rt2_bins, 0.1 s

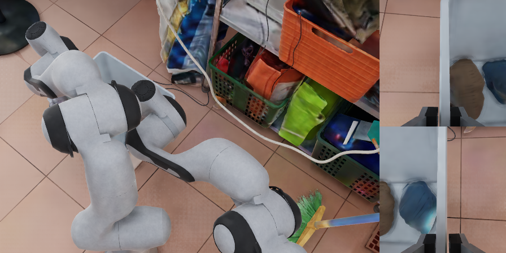R 324 440 224, 12 9 -99, 5 -100 -9, 12. L 311 774 223, 20 -8 -98, 3 -100 9, 10. Camera -110 -65 1457, 36 29 -88, 62 -78 0

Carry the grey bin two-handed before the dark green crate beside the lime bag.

0 128 128 128 128 128 128 254 128 128 128 128 128 128 255
